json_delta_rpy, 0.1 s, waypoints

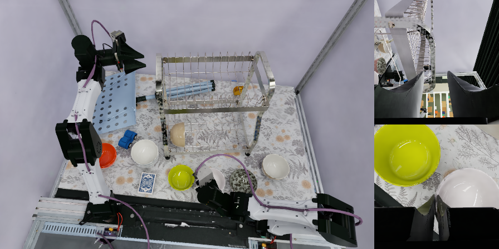R 132 -50 65, 65 47 -59, 63 -78 7, 6. L 454 203 417, 25 -97 3, 0 3 100, 38. Camera -123 6 954, 52 2 -85, 8 -100 2

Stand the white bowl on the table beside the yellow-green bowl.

{"right": {"position": {"x": 3.5, "y": -5.7, "z": -5.8}, "rotation": {"roll": -2.8, "pitch": -1.3, "yaw": -1.0}, "grip": 0.00}, "left": {"position": {"x": 0.0, "y": 0.0, "z": 0.2}, "rotation": {"roll": 0.2, "pitch": -0.1, "yaw": -0.6}, "grip": 0.44}}
